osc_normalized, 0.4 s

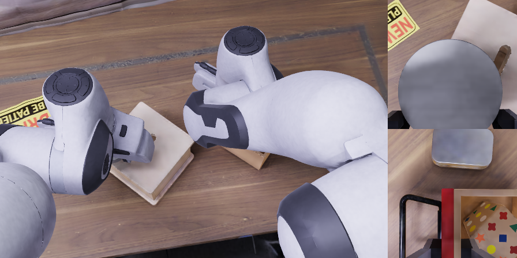R 558 -145 81, -1 -2 -100, -69 -72 2, 15. L 476 135 160, -1 -1 -100, -34 -94 1, 75. Camera 152 12 1018, 37 -6 -93, -16 -99 0

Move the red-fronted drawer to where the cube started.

[0.000, -0.001, 0.005, 0.014, -0.014, 0.014, 0.73, -0.001, -0.083, 0.014, 0.000, 0.000, 0.000, -0.88]
